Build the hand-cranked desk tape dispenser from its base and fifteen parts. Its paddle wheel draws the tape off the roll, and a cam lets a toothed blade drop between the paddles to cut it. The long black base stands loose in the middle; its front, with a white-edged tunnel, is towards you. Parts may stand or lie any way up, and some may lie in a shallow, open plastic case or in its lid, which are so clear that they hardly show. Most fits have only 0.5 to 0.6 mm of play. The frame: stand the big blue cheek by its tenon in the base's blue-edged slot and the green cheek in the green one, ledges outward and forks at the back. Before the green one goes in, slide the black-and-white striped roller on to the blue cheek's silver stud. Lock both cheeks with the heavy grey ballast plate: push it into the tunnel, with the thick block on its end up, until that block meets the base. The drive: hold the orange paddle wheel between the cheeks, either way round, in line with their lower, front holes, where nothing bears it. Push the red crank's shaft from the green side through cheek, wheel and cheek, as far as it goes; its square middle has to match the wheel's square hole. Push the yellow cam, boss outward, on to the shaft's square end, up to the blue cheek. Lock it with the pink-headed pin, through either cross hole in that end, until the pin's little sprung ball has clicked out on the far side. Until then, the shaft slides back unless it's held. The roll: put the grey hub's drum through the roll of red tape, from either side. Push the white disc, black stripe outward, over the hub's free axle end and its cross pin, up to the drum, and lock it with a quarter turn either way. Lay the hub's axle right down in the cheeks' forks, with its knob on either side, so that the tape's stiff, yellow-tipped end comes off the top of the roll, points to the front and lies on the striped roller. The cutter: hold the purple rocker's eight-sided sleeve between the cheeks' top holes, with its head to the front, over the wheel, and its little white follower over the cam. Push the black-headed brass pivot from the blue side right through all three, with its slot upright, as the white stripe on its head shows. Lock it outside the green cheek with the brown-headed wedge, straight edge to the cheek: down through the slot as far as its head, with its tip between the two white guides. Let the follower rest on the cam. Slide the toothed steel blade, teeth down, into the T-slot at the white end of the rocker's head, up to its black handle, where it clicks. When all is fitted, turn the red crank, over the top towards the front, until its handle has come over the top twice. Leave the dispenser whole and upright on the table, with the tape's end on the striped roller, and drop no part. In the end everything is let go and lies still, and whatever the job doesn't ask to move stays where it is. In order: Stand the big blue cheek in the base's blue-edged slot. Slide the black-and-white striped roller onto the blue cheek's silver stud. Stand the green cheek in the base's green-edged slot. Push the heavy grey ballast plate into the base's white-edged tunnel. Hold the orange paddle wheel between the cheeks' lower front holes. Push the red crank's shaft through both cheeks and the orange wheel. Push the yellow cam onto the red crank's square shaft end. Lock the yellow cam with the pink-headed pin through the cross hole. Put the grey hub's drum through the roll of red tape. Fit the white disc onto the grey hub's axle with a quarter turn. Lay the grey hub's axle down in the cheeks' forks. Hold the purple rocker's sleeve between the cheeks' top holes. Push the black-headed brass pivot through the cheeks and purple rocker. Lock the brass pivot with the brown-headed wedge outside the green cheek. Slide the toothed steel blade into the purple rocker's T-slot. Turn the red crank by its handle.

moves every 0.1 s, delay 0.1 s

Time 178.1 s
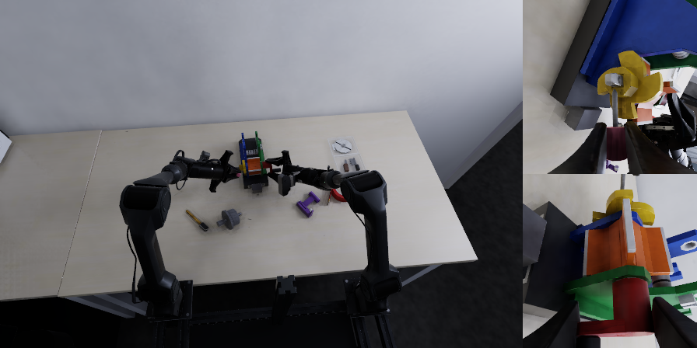C557 R502732415417533545492413549051 L475726402571562532542425551014

L500501504
L500501504
L500501504
L500501503
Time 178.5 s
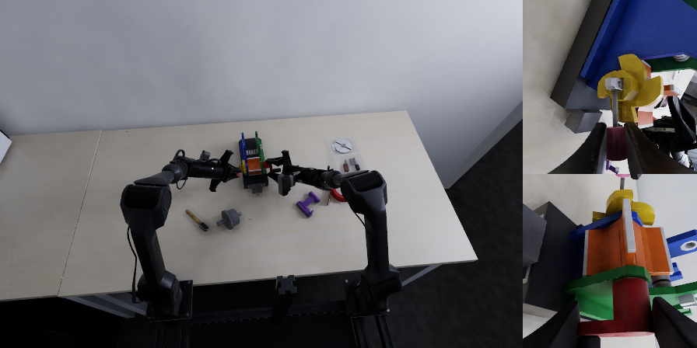C557 R502732415417533545492413549051 L475726403571563532543425551014

L500500503
L500500502
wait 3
L500502504
L499503506
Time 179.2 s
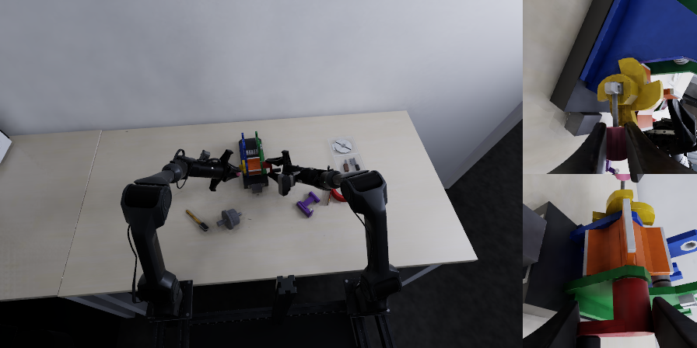C557 R502732415417533545492413549051 L475726404571563533542425551014

L499504508
L499504507
L500503505
L500502504
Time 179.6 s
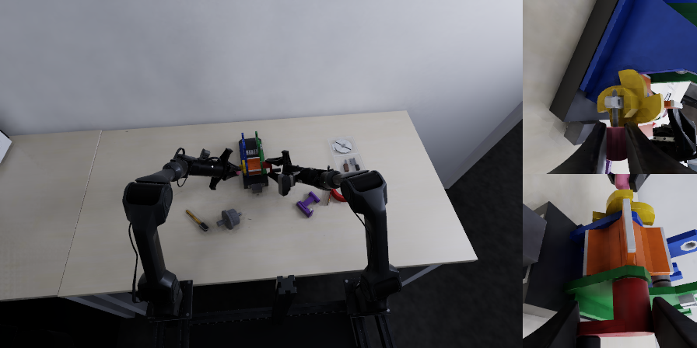C557 R502732415417533545492413549051 L475728406571562533542425551014

L500502503
L499502503
L499501502
hold
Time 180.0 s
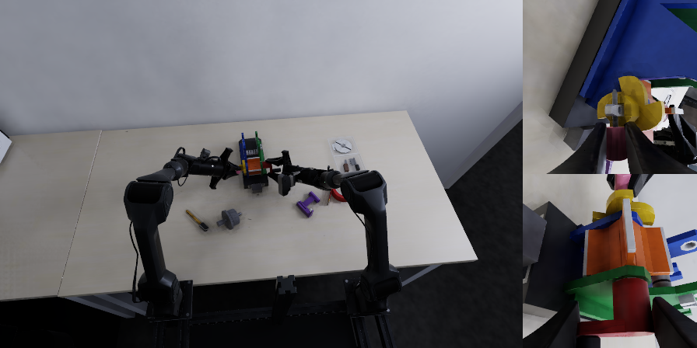C557 R502732415417533545492413549051 L475728407571562533542425551014

hold
hold
L500500500500500500514
L501499500500500500507
hold
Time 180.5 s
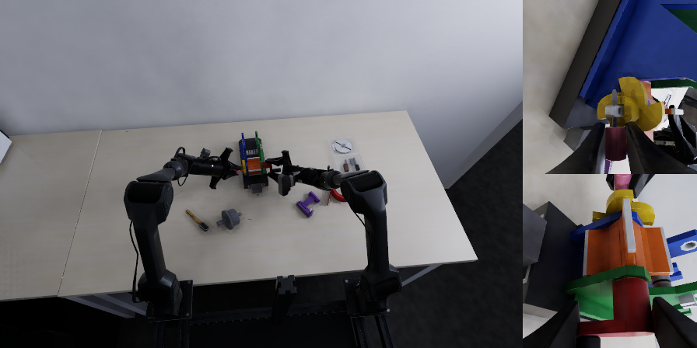C557 R502732415417533545492413549051 L475728407571562532542425551023

hold
hold
hold
R500501500500500500514
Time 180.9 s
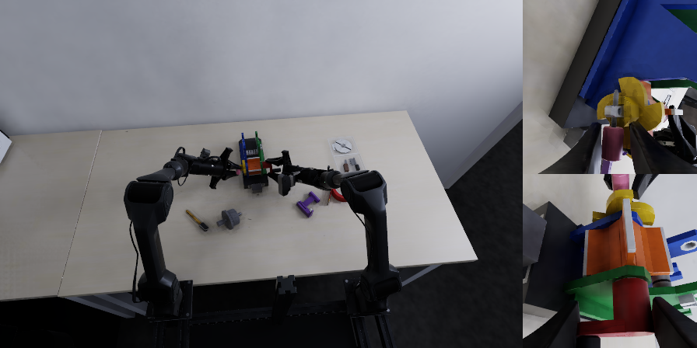C557 R502732415417533545492413549051 L474728407571562532542425551021

R501502500500501499507
R501502500500501499505
R505504503
R509505506499503498500
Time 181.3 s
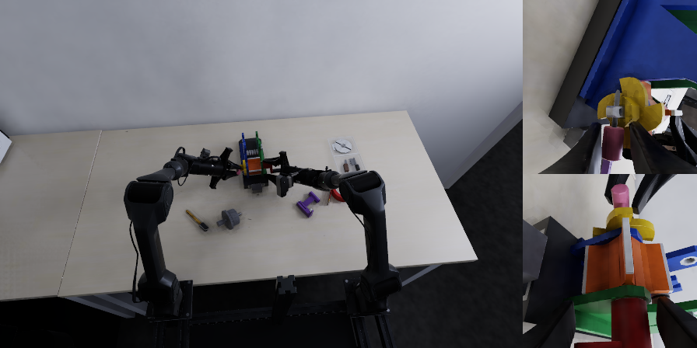C557 R499731413415532543492413548058 L474728407571562532542425551021

R510505507499503498500
R508505505499503498500
R508505505499503498500
R507504504499502499500
R505503503
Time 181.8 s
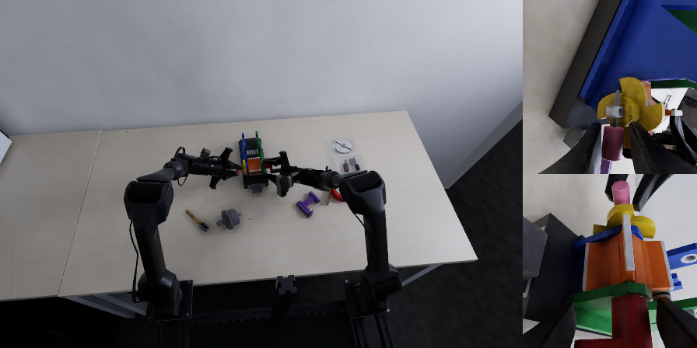C557 R500732414416533544491413548058 L474728407571562532542425551021

R503502501
R501502500
R499502499
R499502499
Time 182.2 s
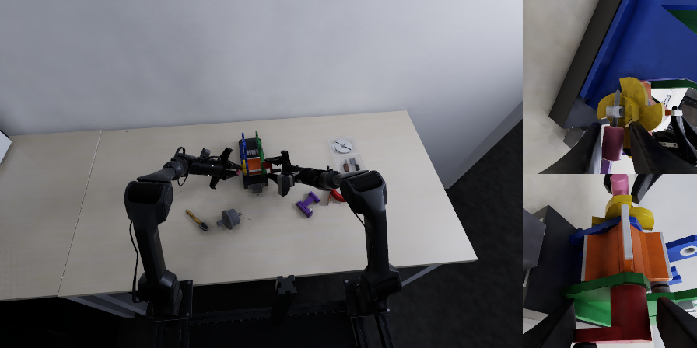C557 R501732414417533544492413548058 L474728407571562532542425551021

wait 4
R504497492 L494494497500500500519
R509492485 L488489494500500500519
R518484476498502502500 L480482488498499500511
R525475472497503504500 L473479482496498500500
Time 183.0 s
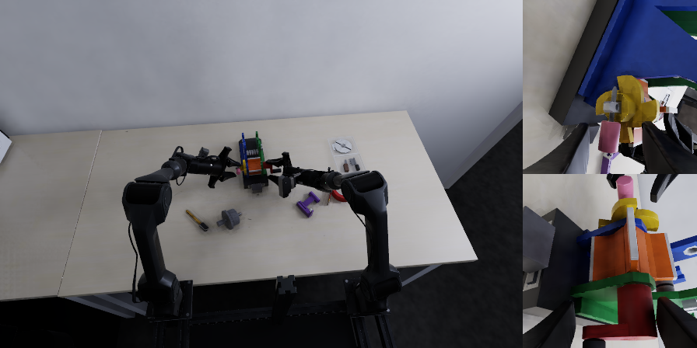C557 R504731411417534544491414551058 L472725407571562533543425550039

R531469474491507509500 L471480467486489499500
R534464478486511514500 L472481454476481498500
R523472486489509512500 L477488443468473497500
R511483492494504508500 L480494439465469496500
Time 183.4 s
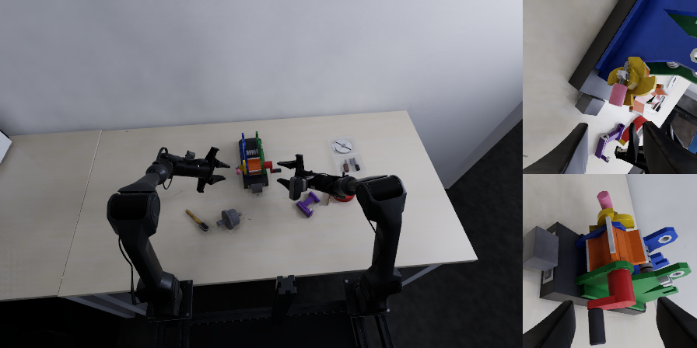C557 R514722404419532549505421561058 L463717395566568532531436570040

R502492496498501504500 L483501439465465496500
R500494497 L484506441466463497500
R500495497 L485511443469461497500
R500495498 L486515445470459497500
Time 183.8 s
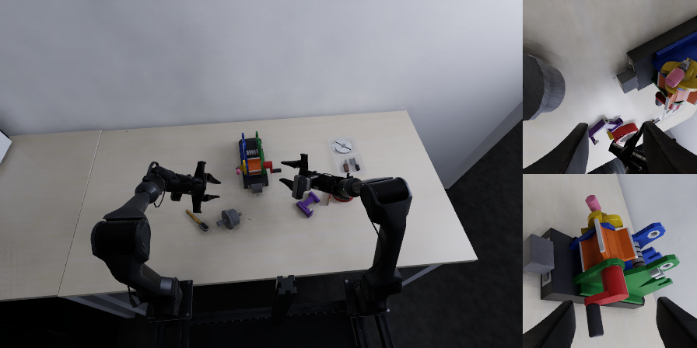C557 R515721404419532549508423563058 L459716374558576529496467594040

R499495498 L488522448473459497500
R500497499 L491527452475460497500
L496534465481468498500
L500538477486475500500
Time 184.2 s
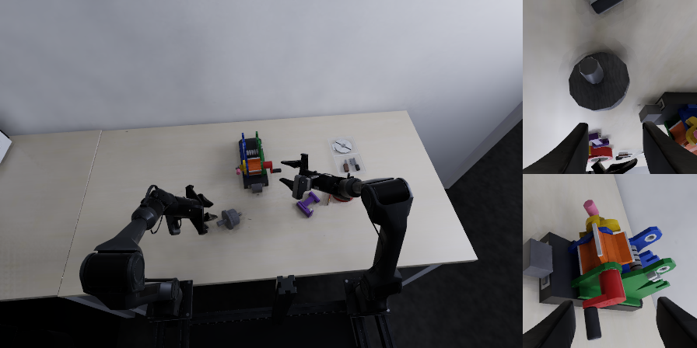C557 R514720403418531549509422562058 L457723358548583529455495589040

L504534492493485501500
L507529501496491500500
L505519503498495500500
L502511501
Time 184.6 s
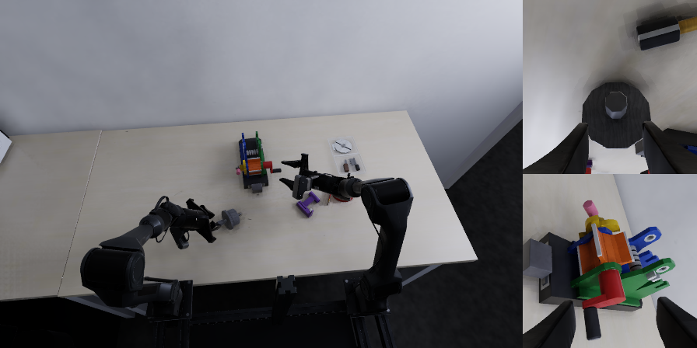C557 R514720403418531549509422562058 L458731357544585530445499583040

L500507498
L499506497
L499506497
L499506497
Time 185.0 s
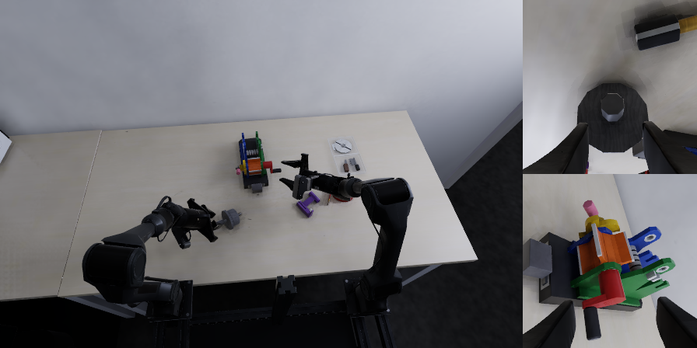C557 R515720403418531549509422562058 L459732357544585530444499583040

L499505497
L500503498
hold
hold
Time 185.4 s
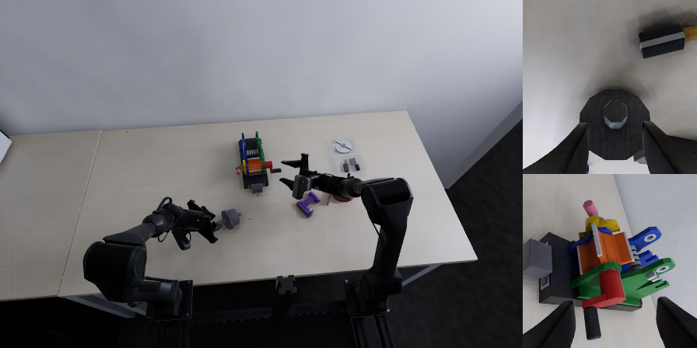C557 R515720403418531549509422562058 L459733357543585530444500583040

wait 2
L503505502
L505510504
L505509504
L504509504
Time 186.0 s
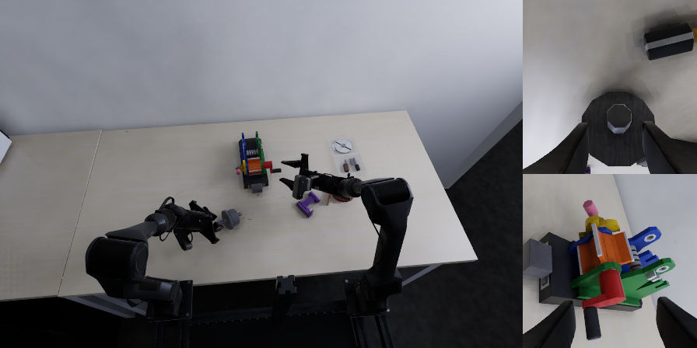C557 R515720403418531549509422562058 L460736357543585529444500583040

L504508504
L505508503
L505507503
L504507503
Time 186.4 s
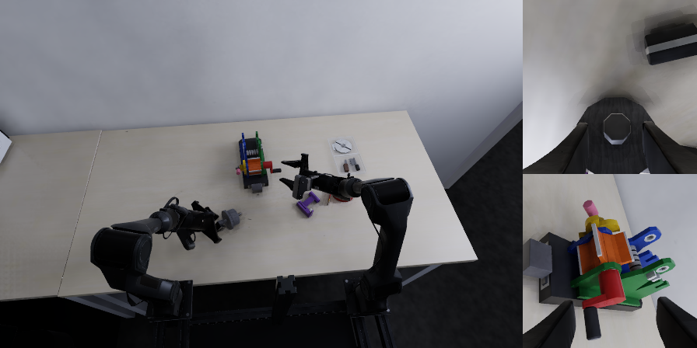C557 R515720403418531549509422562058 L461738358543585530444500583040

L504507503
L504506502
L503504501
L501501501
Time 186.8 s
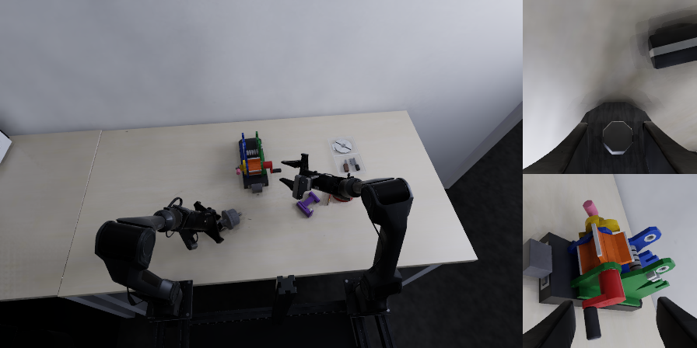C557 R515720403418531549509422562058 L462740359543585530444500583040

L500500500
hold
hold
L500500500500500500460
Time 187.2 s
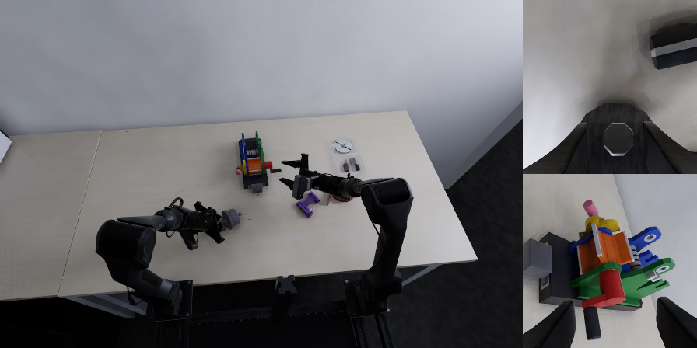C557 R515720403418531549509422562058 L462740359543585530443500582040

L500500500500500500460
L500500500500500500475
L500500500500500500482
L500500500500500500482
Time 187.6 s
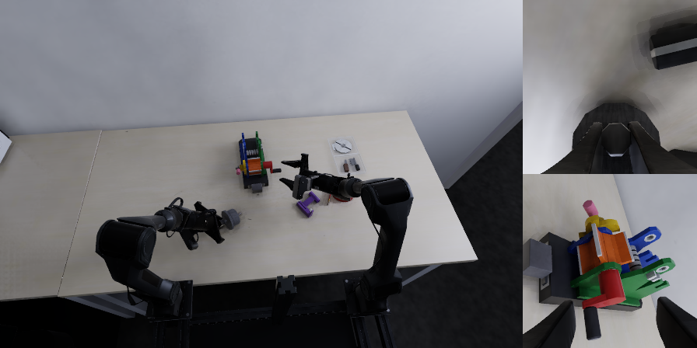C557 R515720403418531549509422562058 L462740359543585530443500582019

L500500500500500500482
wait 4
R512503513495509499540 L500496500
R525507525489519498540 L500492499
R544510537482532498529 L501483500
R557510543477540498510 L502476501
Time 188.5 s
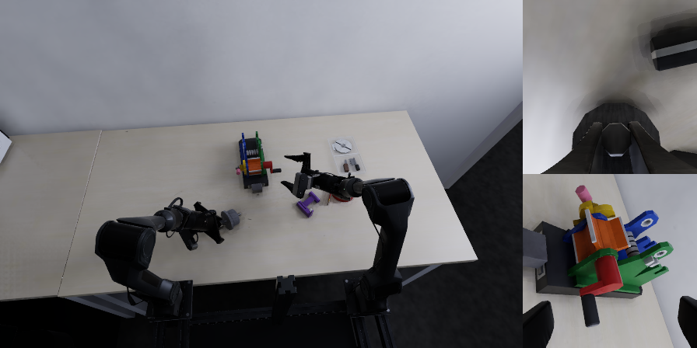C557 R520722408427537558517428567097 L462740358542586529443500582019

R564507539475544501500 L515458509504507495490
R567504533475545503500 L526444514507514492490
R566503520475545506500 L542436520513524487490
R565503511476545508500 L550436523517531485490
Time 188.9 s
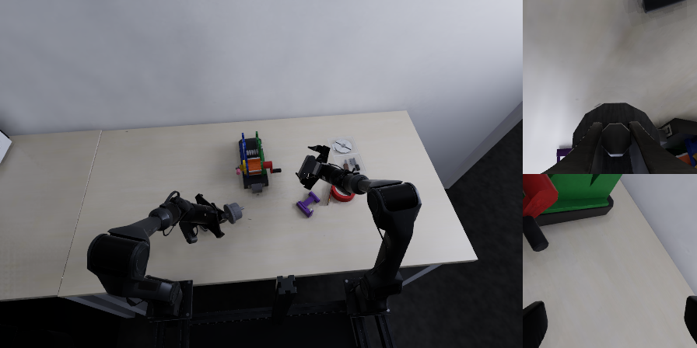C557 R541725419460556573550447568099 L468726363551581529453498588019

R560504499475545510500 L555438524524535483490
R556504490475544512500 L558439525528536480490
R549504480475544514500 L555439525532534479490
R544504474476543515500 L552437525535531478490
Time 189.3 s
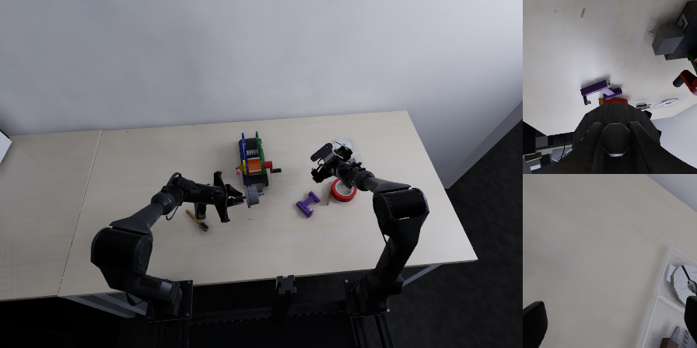C557 R559727417489573567584470546099 L484709372574562525487478597019

R536504467476543515500 L546434523538527477490
R531504462476542515500 L541432521540524477490
R523506458476542516500 L532437516536519479490
R519508457476541516500 L526441511532515481490
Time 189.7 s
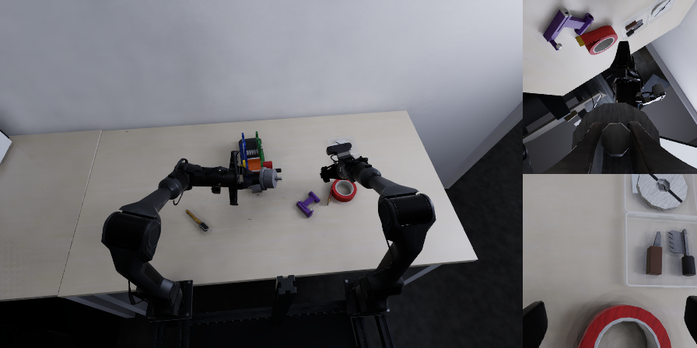C557 R570729405505588547599491506099 L497692380591535522503442581019

R514515464480534512500 L516459505521510487490
R510520472483528509500 L509473501512506492490
R506523486490517505500 L505484498505503496490
R504527496494509503500 L503487498503502497490
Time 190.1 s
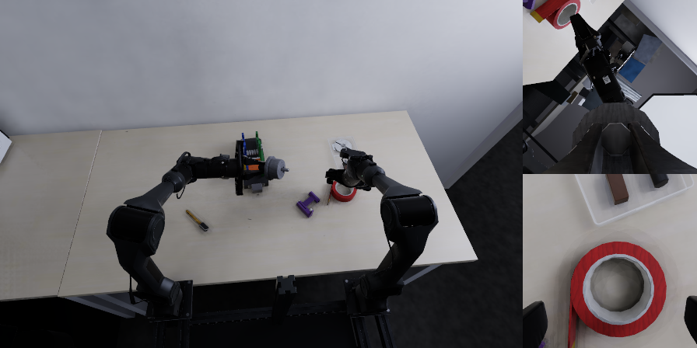C557 R574732396508595529597500476099 L500685382595524520503430571019

R503520500496504501500 L503487498502502497490
R501512501 L503488498502502497490
R500506500 L503489498502502497490
R500504500 L502492499
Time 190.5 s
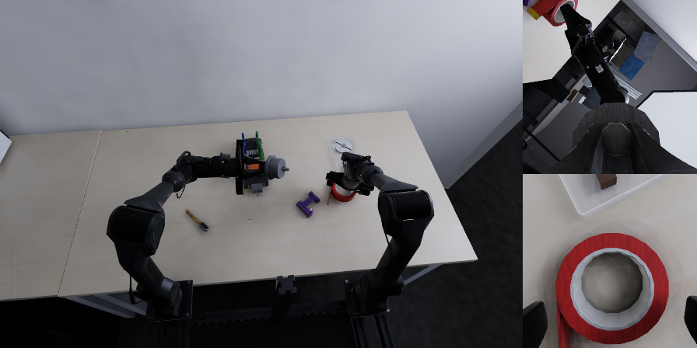C557 R575738395508596525596500471099 L501683382596522519503429570019

R500503500 L501495499
R500503500 L500498500
hold
hold
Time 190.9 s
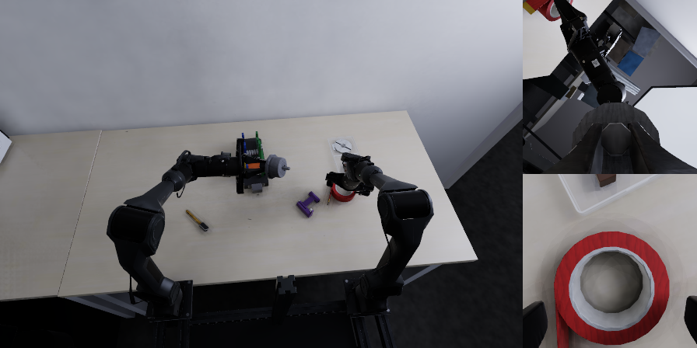C557 R575738395508597524596500471099 L501682382596521518502428570019

hold
hold
hold
hold
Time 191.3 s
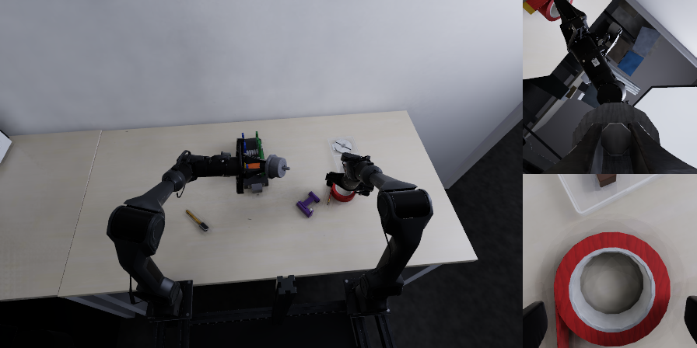C557 R575738396508597524596500470099 L501682382596521518502428569019

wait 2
R500501501
R500503503501499500500
R500505503
R500507503
R501508504
R501510503
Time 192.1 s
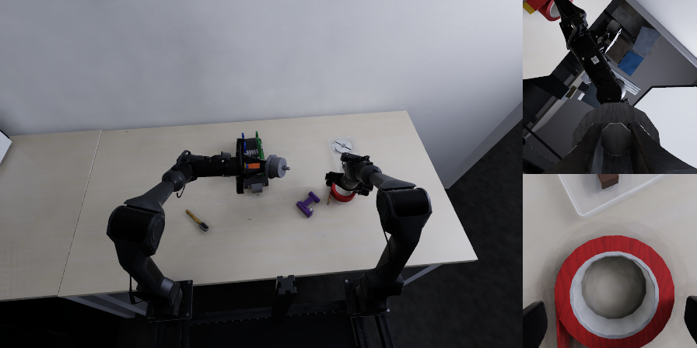C557 R575740396508597525596500471099 L501682382596521518502428569019

R501511503
R501510503
R502510503
R503510502
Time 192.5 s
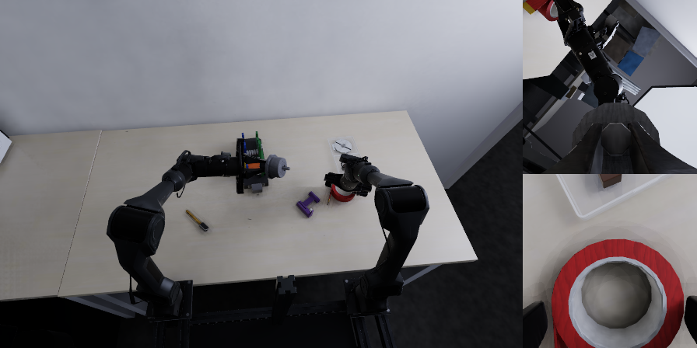C557 R575743397507597525595501470099 L501682382596521518502428569019

R502508502
R502507502
R502507501
R502506501
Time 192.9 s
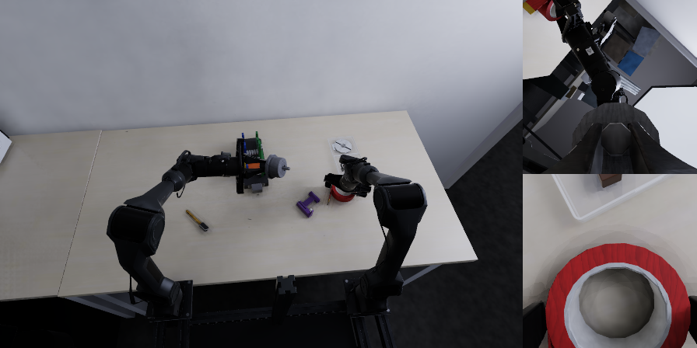C557 R575745398507597525595501470099 L501682382596521518502428569019

R502504500
R501502500
hold
hold
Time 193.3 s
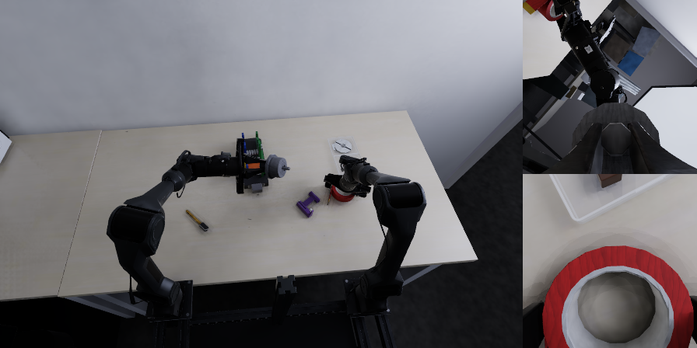C557 R575746398507597525595501470099 L501682382596521518502428569019

hold
hold
R501501499
R501501498
hold
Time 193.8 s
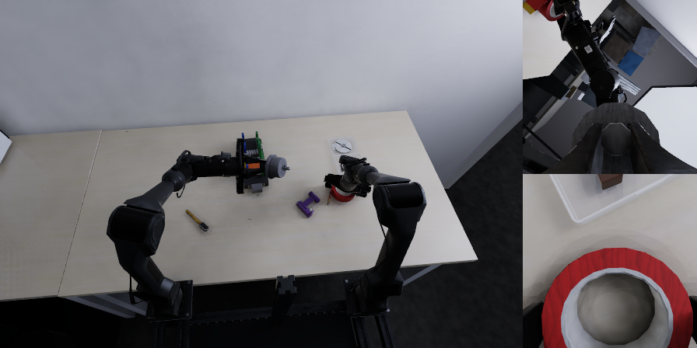C557 R575746398508596525596500471099 L501682382596521518502428569019

hold
hold
hold
hold
R500500500500500500460
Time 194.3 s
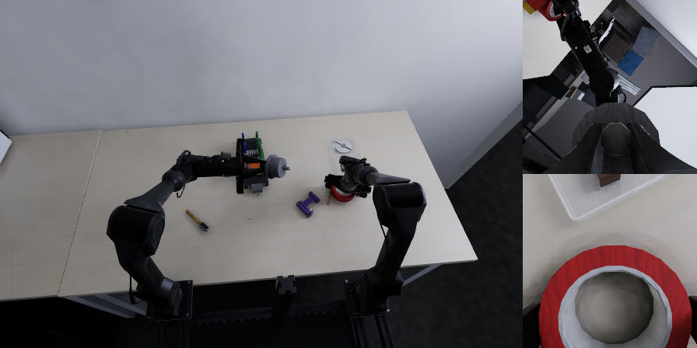C557 R575747398508596525596500471099 L501682382596521518502428569019

R500500500500501500460
R499500500500501500460
R499500500500500500460
R499500500500500500460
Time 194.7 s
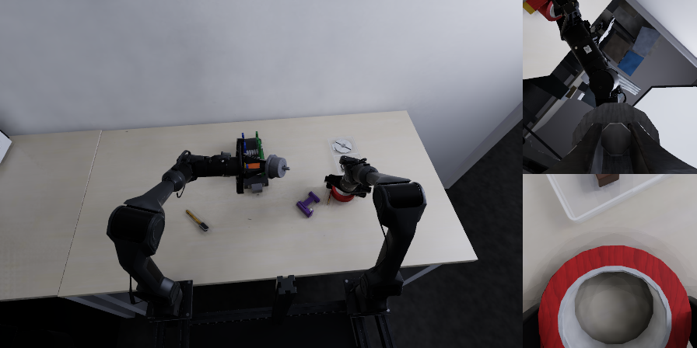C557 R576747398508596525595500470092 L501682382596521518502428569019

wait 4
R500491499
R500481499
R500467503503500500490
R499454508506500500490
R499439522518501500490
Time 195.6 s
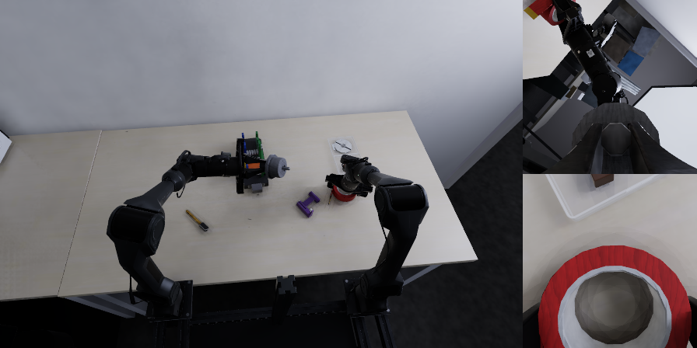C557 R576741398508596526595500470092 L501682382596521518502428569019

R501429531528502500490
R500420536537502502490
R498415537542501504490
R489412530544497508490
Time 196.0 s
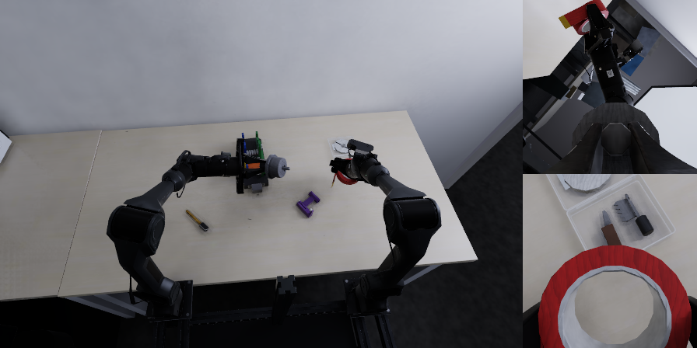C557 R577719408508582556595511469092 L501682382596521518502428569019

R481411522544494511490
R468413508540488514490
R459416497537483517490
R450426482530477518490
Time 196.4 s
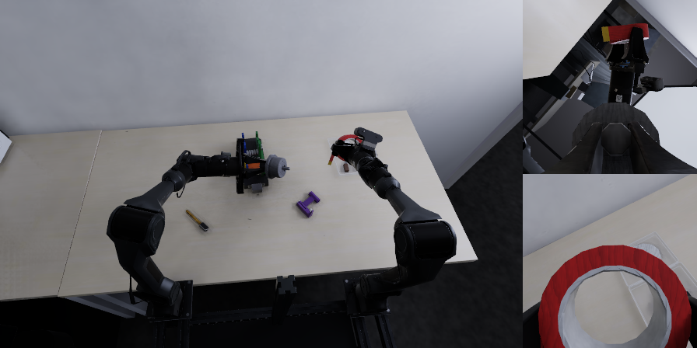C557 R568694413492551586593535488092 L501682382596521518502428569019

R443435470525473520490
R439449457517470519490
R439459449511469518490
R441470442505469516490
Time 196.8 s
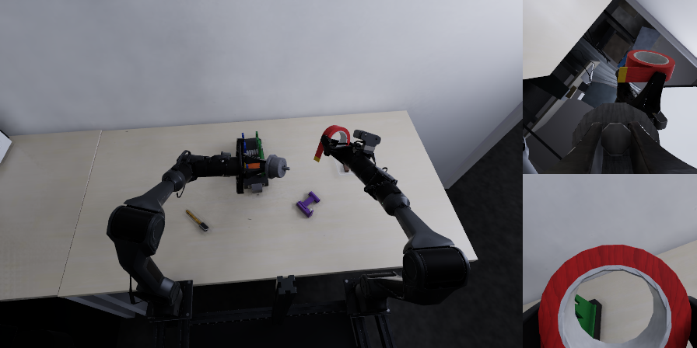C557 R550678402457527586581554524092 L501682382596521518502428569019

R443478437502469514490
R445485436499470512490
R446489436498471511490
R449494451498477509490
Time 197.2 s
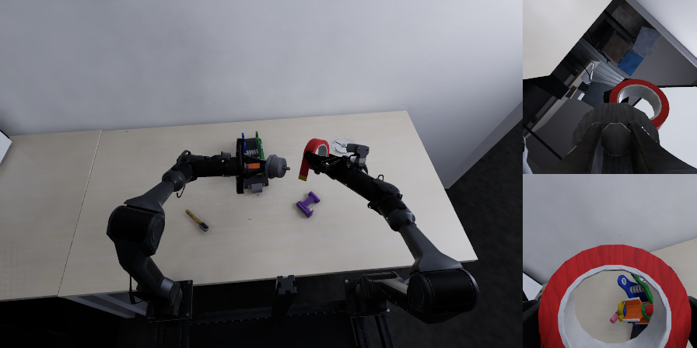C557 R532674383428520567561565546092 L501682382596521518502428569019

R454497465499483507490
R463499486500491504490
R471500501501497503490
R484500508
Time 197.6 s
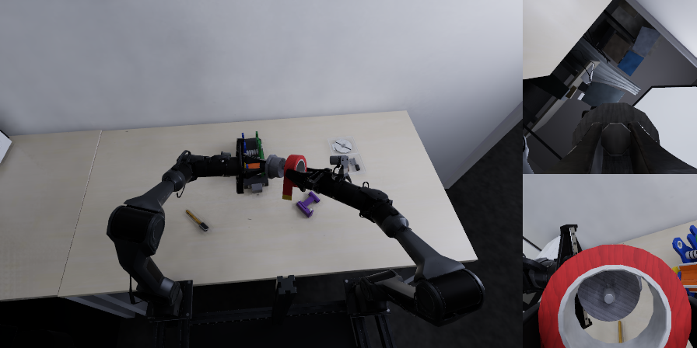C557 R518676373417518553549569554092 L501682382596521518502428569019

R494497509502502501490
R499493506502502501490
R500492505502501501490
R500492505502501501490
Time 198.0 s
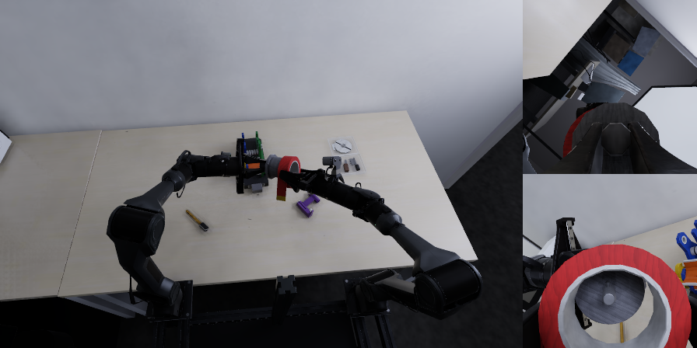C557 R516677374417518553549569553092 L501682382596521518502428569019

R501492505502502502490
R500494504
R501496503
R501498502
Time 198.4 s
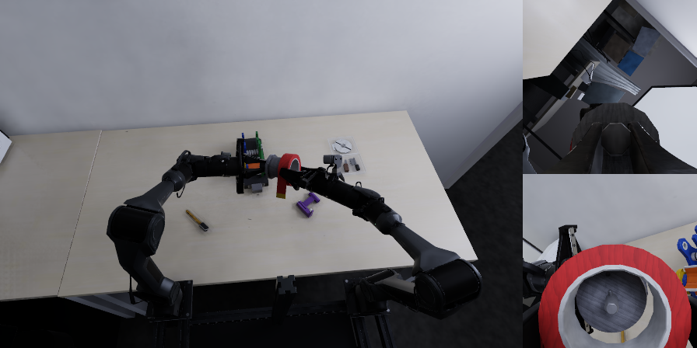C557 R517675375418516554549569553092 L501682382596521518502428569019

R500499500
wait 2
R499500499
R498500498499499500490
R497500499
R497500499
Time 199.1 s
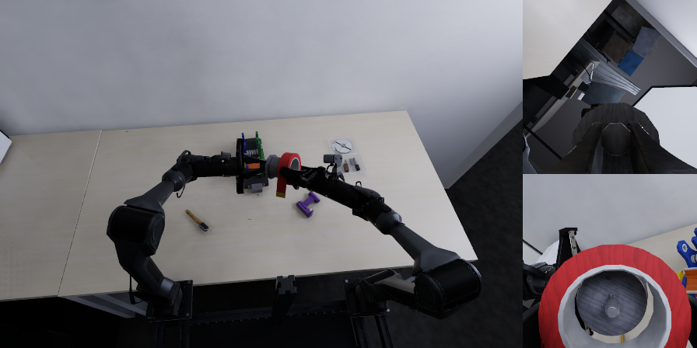C557 R516675375418516555549569553092 L501682382596521518502428569019

R497501499
R497502500
R497502500
R498501500
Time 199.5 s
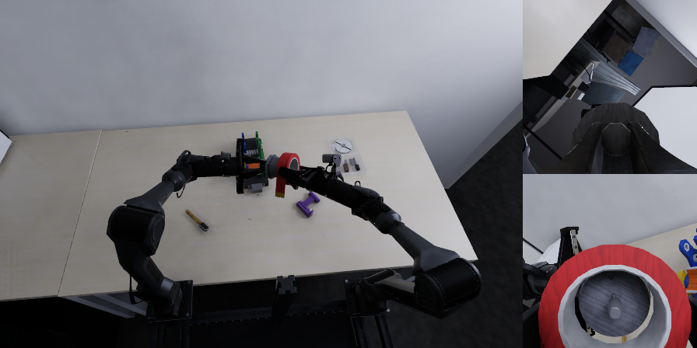C557 R516675375417516554549569553092 L501682382596521518502428569019

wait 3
R499500501
R498500501
R498501501
R497501501
